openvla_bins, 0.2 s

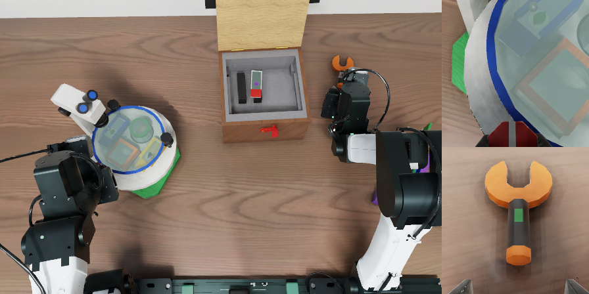R 313 -142 974, 19 -59 79, 98 19 -9, 44. L -251 49 765, -8 -34 94, 98 -22 1, 21. Camera 914, -2 -35 -94

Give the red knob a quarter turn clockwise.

128 128 128 128 128 128 125 127 124 125 130 136 154 0
